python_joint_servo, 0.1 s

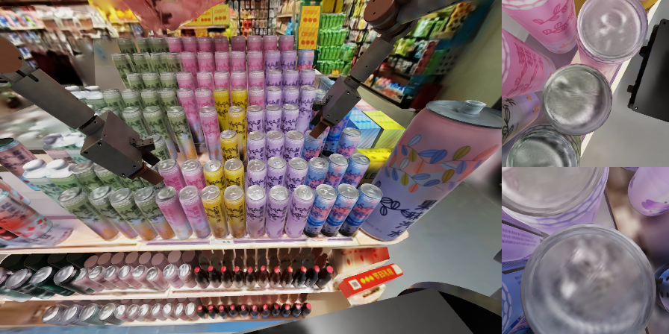R joints -102 -87 96 -98 19 -55 124, 612 -304 348, 18 37 -91, 90 -44 0, 72. L joints -73 64 70 -110 15 -45 -139, 517 180 328, 13 -38 -92, -95 -31 -1, 72. Torso joints 567. Base. Head -10 42. Camera 149 -14 617, 75 -12 -65, -17 -99 -1
right.servo_j([-1.777, -1.516, 1.673, -1.712, 0.326, -0.954, 2.166])
right.gripper.move(0.072)
left.servo_j([-1.279, 1.117, 1.222, -1.927, 0.254, -0.778, -2.418])
left.gripper.move(0.072)
torso.move(0.567)
base.move(0.000, 0.000, 0.000)
head.move(-0.176, 0.731)

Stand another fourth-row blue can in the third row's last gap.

right.servo_j([-1.766, -1.518, 1.671, -1.690, 0.323, -0.987, 2.176])
head.move(-0.174, 0.729)
